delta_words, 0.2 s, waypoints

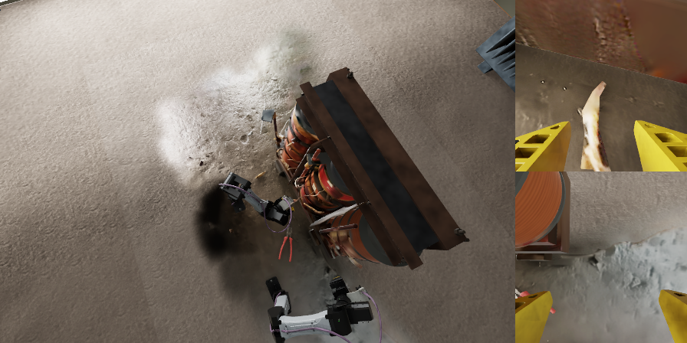R 398 1093 -225, 43 88 21, 44 1 -90, 94. L 197 1337 203, 69 60 41, 59 -14 -80, 55. Camera 1395, 1 96 29, 100 -1 0

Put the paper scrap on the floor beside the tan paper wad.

L right 12 down 19 away 8 tipaway 2 ccw 1 tipleft 3 open 1
